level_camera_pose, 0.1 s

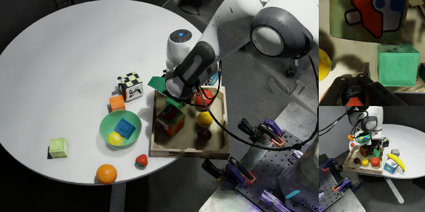R 66 1054 746, 0 100 0, -80 0 60, 75. Camera 1110, 0 83 56, 100 0 0
R516764437500600500420500560075

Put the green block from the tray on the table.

R515768437500600500419500559076
